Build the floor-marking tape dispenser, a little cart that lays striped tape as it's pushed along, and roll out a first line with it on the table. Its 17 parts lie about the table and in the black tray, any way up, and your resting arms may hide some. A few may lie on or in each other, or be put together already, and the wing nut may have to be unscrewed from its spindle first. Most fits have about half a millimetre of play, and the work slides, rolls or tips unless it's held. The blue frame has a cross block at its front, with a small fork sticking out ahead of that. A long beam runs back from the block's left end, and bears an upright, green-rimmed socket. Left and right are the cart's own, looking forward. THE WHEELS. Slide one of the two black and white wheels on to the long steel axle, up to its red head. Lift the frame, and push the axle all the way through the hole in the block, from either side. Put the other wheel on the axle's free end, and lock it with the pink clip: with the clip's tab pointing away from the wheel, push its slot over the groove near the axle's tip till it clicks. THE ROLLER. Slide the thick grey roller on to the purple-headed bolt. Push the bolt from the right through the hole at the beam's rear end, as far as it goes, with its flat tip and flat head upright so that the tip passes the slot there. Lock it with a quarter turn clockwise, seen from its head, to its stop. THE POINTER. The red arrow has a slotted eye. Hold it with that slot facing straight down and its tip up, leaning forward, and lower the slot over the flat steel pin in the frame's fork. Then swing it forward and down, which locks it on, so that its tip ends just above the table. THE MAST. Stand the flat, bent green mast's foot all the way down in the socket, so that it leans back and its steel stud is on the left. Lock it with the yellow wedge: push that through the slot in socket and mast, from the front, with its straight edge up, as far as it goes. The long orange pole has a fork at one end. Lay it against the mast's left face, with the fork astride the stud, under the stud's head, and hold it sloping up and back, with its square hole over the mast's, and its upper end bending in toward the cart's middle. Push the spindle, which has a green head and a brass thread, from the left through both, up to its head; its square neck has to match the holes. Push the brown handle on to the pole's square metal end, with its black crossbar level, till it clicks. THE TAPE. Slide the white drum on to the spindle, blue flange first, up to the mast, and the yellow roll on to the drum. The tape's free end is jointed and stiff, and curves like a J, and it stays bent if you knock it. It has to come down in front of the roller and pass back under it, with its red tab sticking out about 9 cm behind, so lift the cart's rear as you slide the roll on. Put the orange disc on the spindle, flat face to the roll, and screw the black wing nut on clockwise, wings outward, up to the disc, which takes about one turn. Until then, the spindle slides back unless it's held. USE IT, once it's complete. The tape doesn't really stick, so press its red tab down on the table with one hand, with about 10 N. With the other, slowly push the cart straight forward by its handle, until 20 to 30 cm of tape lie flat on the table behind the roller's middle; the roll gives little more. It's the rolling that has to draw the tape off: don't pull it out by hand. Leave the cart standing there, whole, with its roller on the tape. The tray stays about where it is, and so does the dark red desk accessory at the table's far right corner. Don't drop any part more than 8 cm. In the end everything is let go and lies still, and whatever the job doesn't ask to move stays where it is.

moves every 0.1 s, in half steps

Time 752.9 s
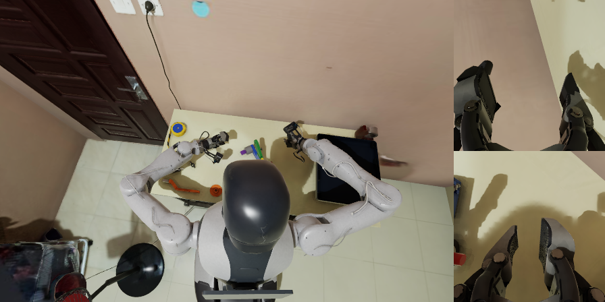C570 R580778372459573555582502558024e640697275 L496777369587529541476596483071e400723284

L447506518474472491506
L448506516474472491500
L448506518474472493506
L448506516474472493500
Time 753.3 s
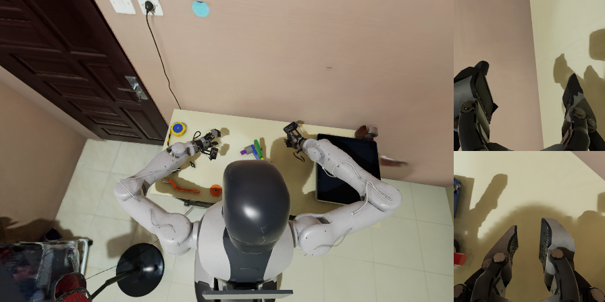C570 R580778372459573555582502558024e640697275 L485779373579533552487591461078e396721280

L448506518474472491506
L448508518474472491500
L448506518474472491506
L448506516474472493500
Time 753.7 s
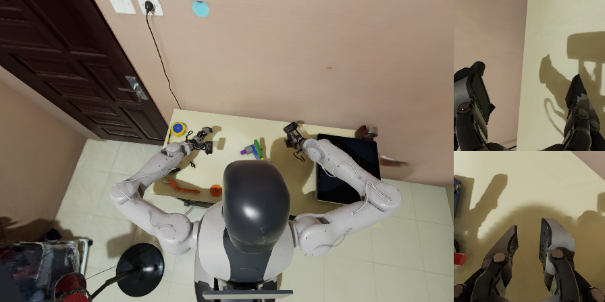C570 R580778372459573555582502558024e640697275 L474781376569540560502582443085e394720276

L446506516474472493506e490504481
L448506518474472491500e493506483
L448506518476470490506
L447508518474470493500
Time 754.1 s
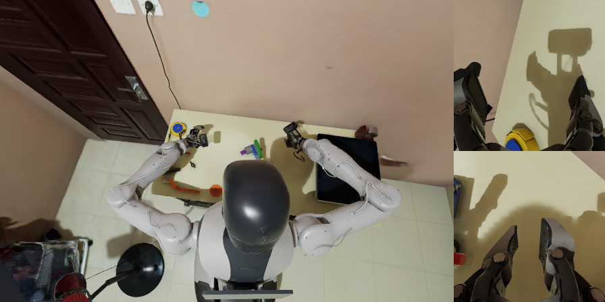C570 R580778372459573555582502558024e640697275 L463783380559549565520569430092e392720274

L445508519474472493506
L445504521476472490500
L443504521476470492506
L445506521474472493500
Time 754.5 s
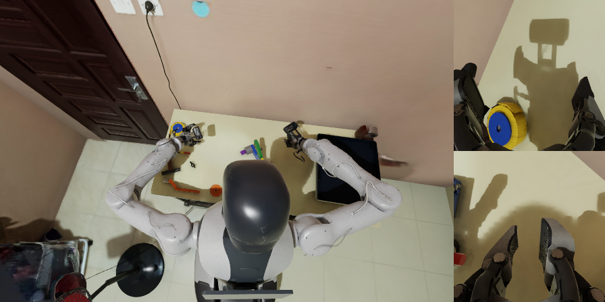C570 R580778372459573555582502558024e640697275 L451785383548558565538553424099e392719273

L447504520474472491506
L447504522474472493500
L451504520476472492505
L449504522476472490500
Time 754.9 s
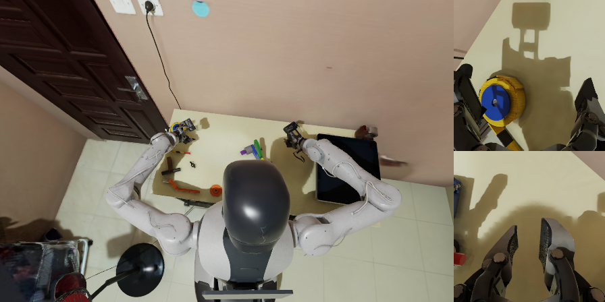C570 R580778372459573555582502558024e640697275 L440787386538568562556536426105e393719275

L449506520474472491506
L449504522474472493500
L453502521476472492506e519514523
L451504522476472490500e521516526
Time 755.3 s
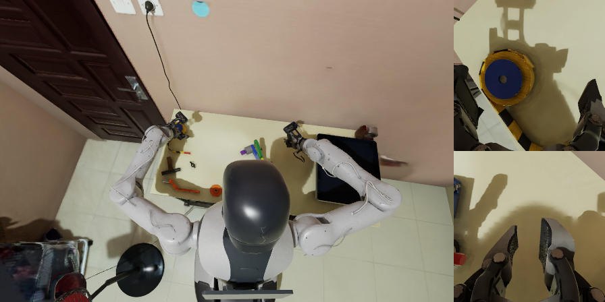C570 R580778372459573555582502558024e640697275 L428789390530578555572519434112e396720280

L457506519478474490506
L463506517480478494500
L474500515484484493500
L488500510491490496500
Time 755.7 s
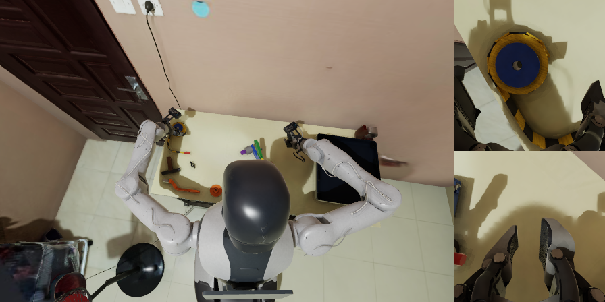C570 R580778372459573555582502558024e640697275 L420791392526584548582508443117e399721285

L489500508493492497500
L491500508493492495500
L489500508493492495500
L491500506493492497500
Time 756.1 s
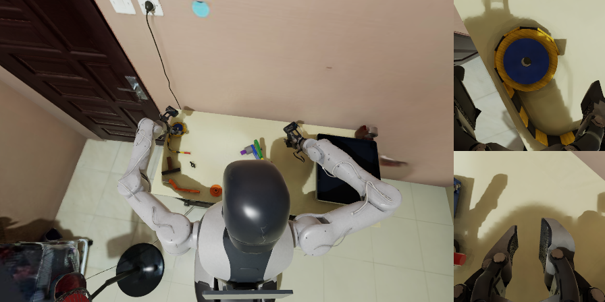C570 R580778372459573555582502558024e640697275 L418791393525585546585504447117e401721287

L493500505493492497500
L493500507493492497500
L491500508493494497500
L499498506
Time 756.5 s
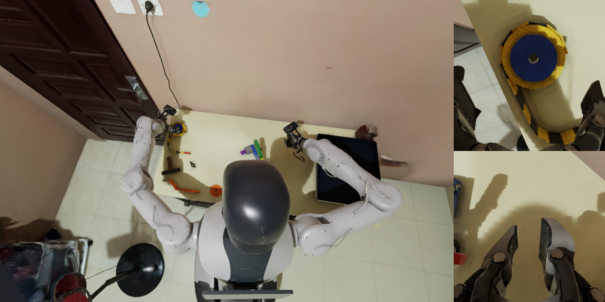C570 R580778372459573555582502558024e640697275 L415792394523587543587500451117e404721290

L503498504
L507498503
L506500501
L506498501
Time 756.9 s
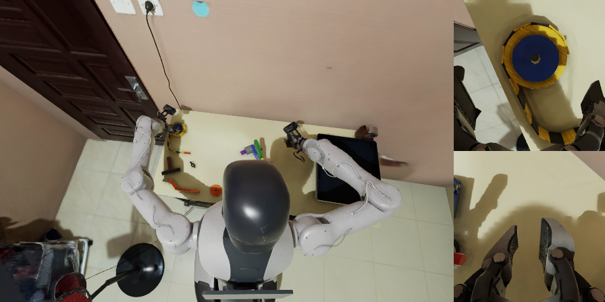C570 R580778372459573555582502558024e640697275 L414791394523587543588500452117e404720290

L508498500
L508500500
L506500501
L504500501
L504500501
L506500501
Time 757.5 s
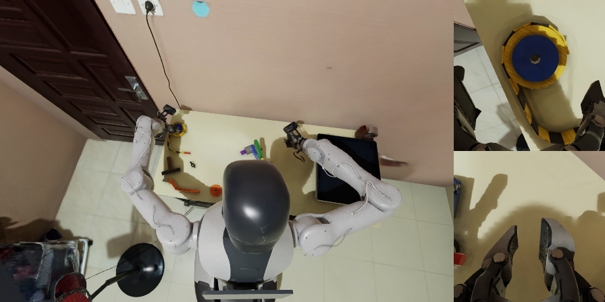C570 R580778372459573555582502558024e640697275 L414791394523587543588500452117e404721290

L506498501
L506498501
L506500501
L506500501
L506498501
L506498501
L506500501
L506500501
L506498501
L506498501
L506500501
L506500501
L506498501
L506498501
L511524506
L516542509
L515544505
L511536506498500498500
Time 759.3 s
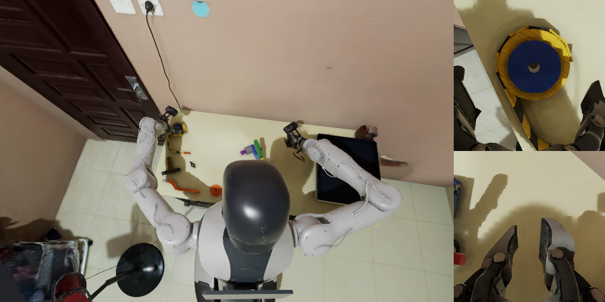C570 R580778372459573555582502558024e640697275 L416797396524587543587500452117e407723292

L509532506
L511530504
L509520502
L506516501
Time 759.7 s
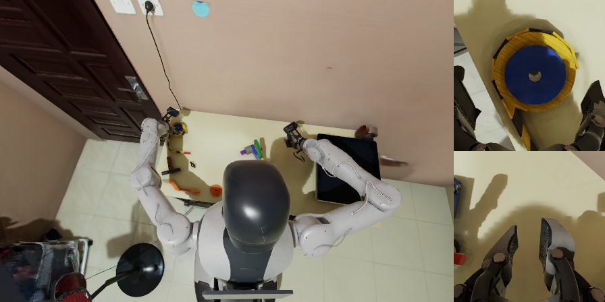C570 R580778372459573555582502558024e640697275 L416802397524587543588500452117e411725295

L509516502
L509518502
L509518502
L506516501
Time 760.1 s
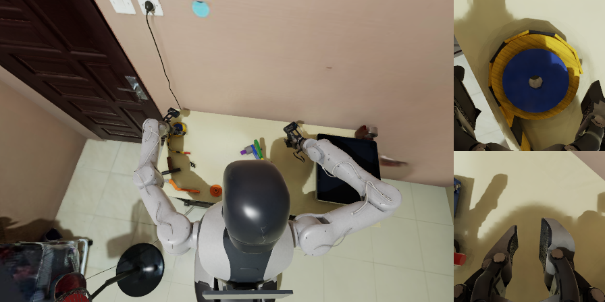C570 R580778372459573555582502558024e640697275 L417805397524587543588500452117e413725296

L506514501
L508508500498500500460
L508504500498500500460
L506502501500500500460
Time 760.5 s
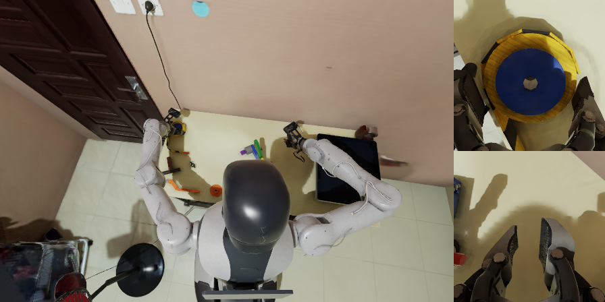C570 R580778372459573555582502558024e640697275 L417806398523588542588500452097e414726297

L504502499500500500460
L504502499500500500460
L504502497500500498460
L504502497
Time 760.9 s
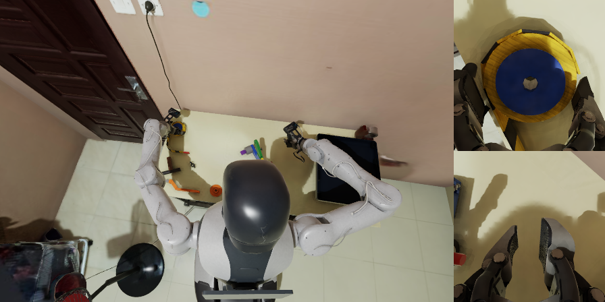C570 R580778372459573555582502558024e640697275 L417806398523587543588500452097e414726297

L504502497
L504502499
L504502499
L504502499
L504502499
L504502499
L504502499
L504502499
L504502499
L504502499
L504502499
L504470499
L504440499
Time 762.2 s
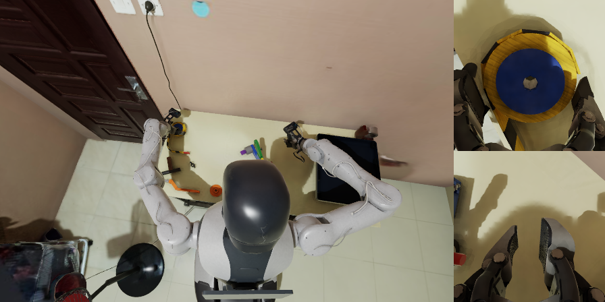C570 R580778372459573555582502558024e640697275 L418804397524588541588499452097e412725296

L520432496
L537444489
L556470475
L557486471
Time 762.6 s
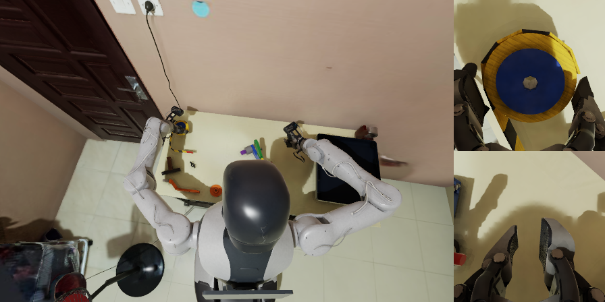C570 R580778372459573555582502558024e640697275 L426795394523588542588499453097e405723290

L559496466
L559494468
L559494468
L559492470e490516480
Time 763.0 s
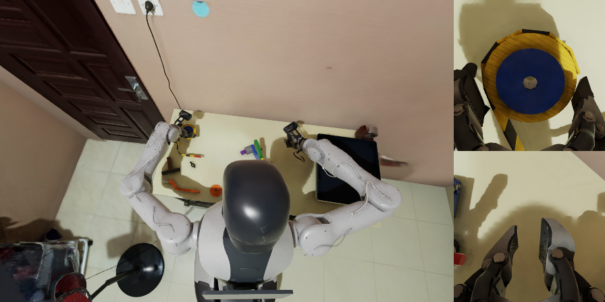C570 R580778372459573555582502558024e640697275 L438795387523588542588499453097e402724286

L559494468502500500490e492518481
L559494470
L559494468
L557492471
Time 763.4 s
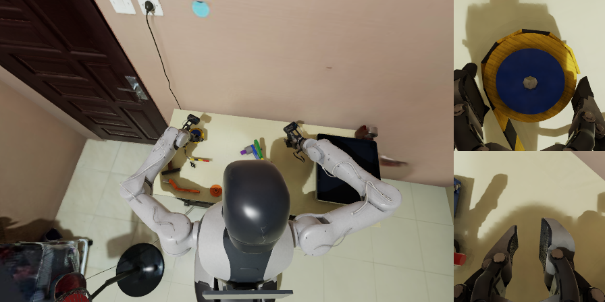C570 R580778372459573555582502558024e640697275 L451795381523587543588499453097e401727284

L557494469502502500490
L559496468
L559496468502500500490
L561494470
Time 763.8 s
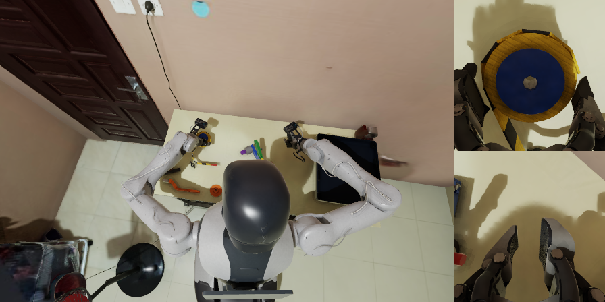C570 R580778372459573555582502558024e640697275 L462795374523587543589499454097e401728283

L565494469
L563496469e512522500
L539496480e507518497
L534494485504502497490
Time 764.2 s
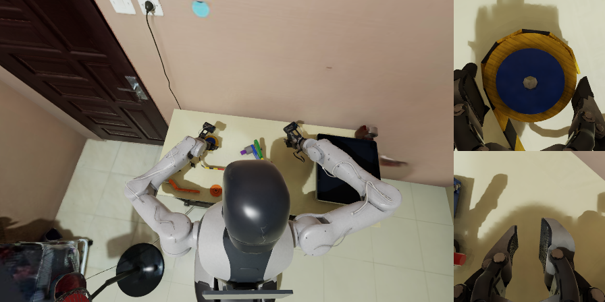C570 R580778372459573555582502558024e640697275 L472795369524587543588499453097e404732284

L530494488
L538494485
L526496489
L515504495
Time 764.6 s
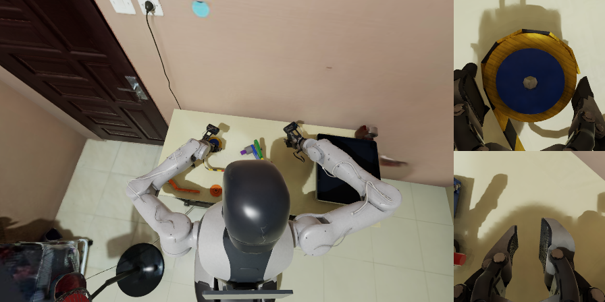C570 R580778372459573555582502558024e640697275 L477795366524587544588499453097e405733284

L507512497
L506514499
L502512502
L502512502
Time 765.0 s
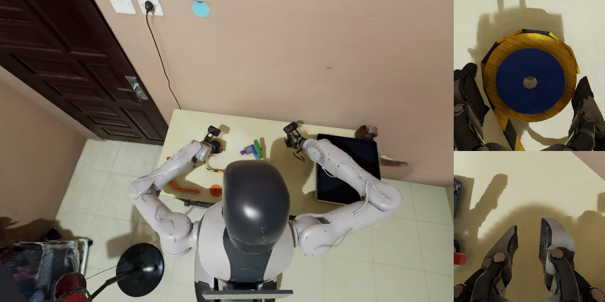C570 R580778372459573555582502558024e640697275 L479798365524587544588499453097e405734284

L502512502
L502512500
L500504502
hold
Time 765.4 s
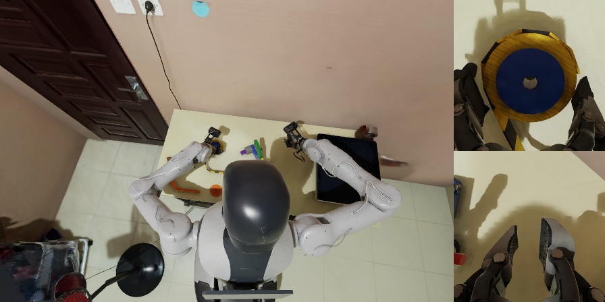C570 R580778372459573555582502558024e640697275 L479800365524587543588499453097e406735284

L499496504
L499496504
L499496504
L499496504
L499498504
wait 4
L500506500
L500512500
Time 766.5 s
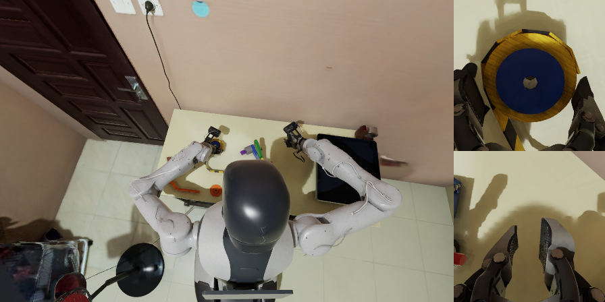C570 R580778372459573555582502558024e640697275 L479800366524586545588499453097e406735284

L499518496498498498490
L499518496
L499518496
L500516498
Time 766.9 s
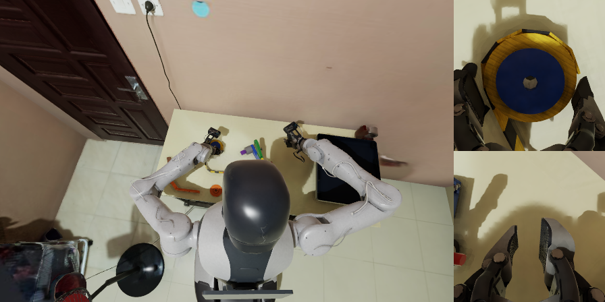C570 R580778372459573555582502558024e640697275 L479803365525586544589498454097e406736283

L499514496
L500508498
hold
hold
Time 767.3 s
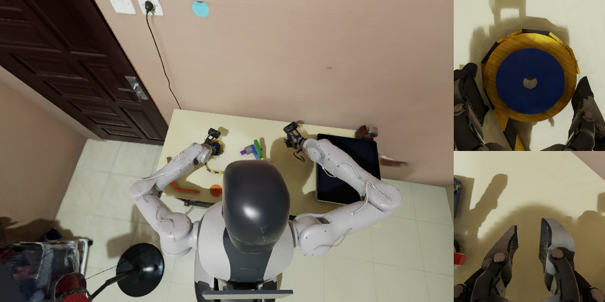C570 R580778372459573555582502558024e640697275 L479805365524586544589498454097e407737283

hold
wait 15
L500500500500500500516
L500500500500500500516
L500500500500500500513
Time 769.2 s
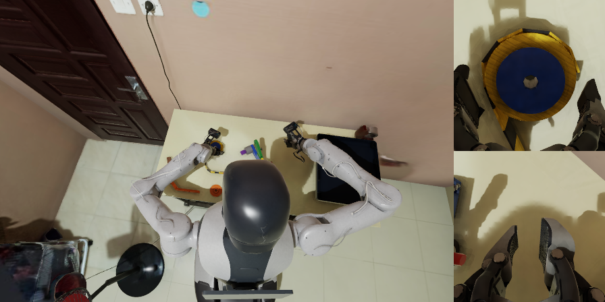C570 R580778372459573555582502558024e640697275 L479805365525586544589498454110e407737283

hold
hold
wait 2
L500498498500500500507
L500498498500500500507
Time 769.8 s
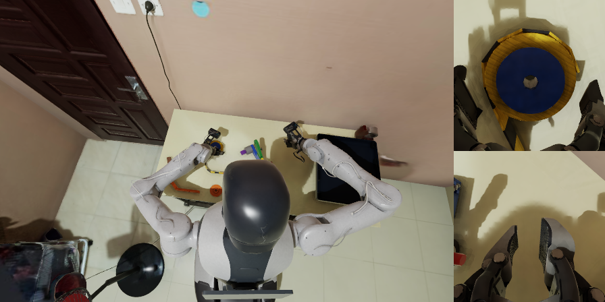C570 R580778372459573555582502558024e640697275 L479805365525586544589498454116e406737283

R482478489500496500500 L497484496
R463458479500492500500 L495472493
R450442475502490502500 L493464495
R469462486502494502500 L495476497
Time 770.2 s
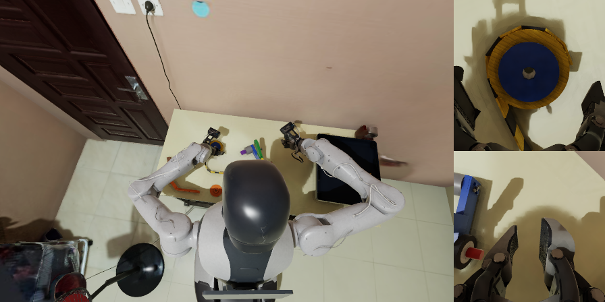C570 R573771368456573553579502562024e641696273 L479800364525586544589498454118e405735282

R459450479502494502500 L495462493504508501500
R443434466500490502500 L491444487509518502500
R432426466502486502500 L492446489515524501500
R444442472502490502500 L494464491517526503500
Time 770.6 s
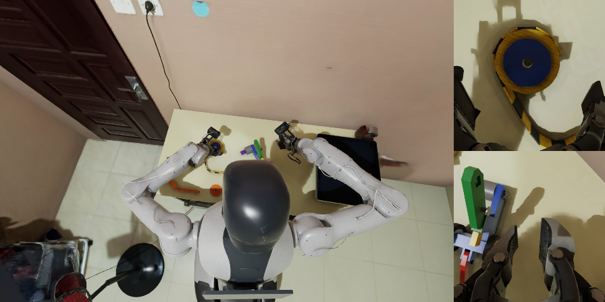C570 R563760362453572550575503566024e641694271 L478792362530583546581503442118e400731280

R461462479500492500500 L495482493511520502500
R459472475500492500500 L496484491513522502500
R450474471500490500500 L497478493517530503500
R438480465500486500500 L496478489519532504500
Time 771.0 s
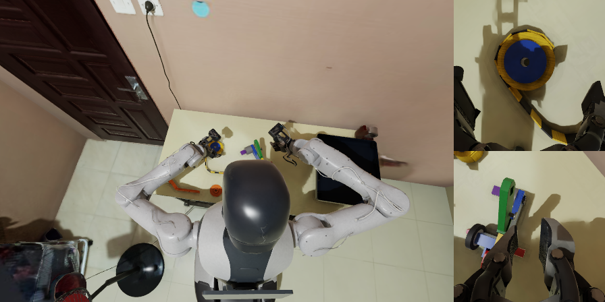C570 R554755356449573547570504571024e640691273 L478787360538579548568511427118e396728276

R438488465502488500500 L494478489519532504500e481490473
R436500463502488500500 L496478489517534503500e483490473
R436512461500486500500 L494476491517532503500
R438520461498488500500 L494476491519530502500
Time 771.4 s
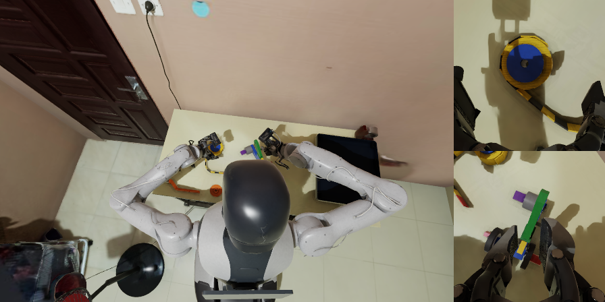C570 R543754351446572544565503576024e638688277 L478784358548574547550522416118e393725272

R440524463498488500500 L496476491519532502500
R439526461498486500500 L496476489519532504500
R440528463498488500500 L492476491519532504500
R439528461498488500500 L494476491519532502500
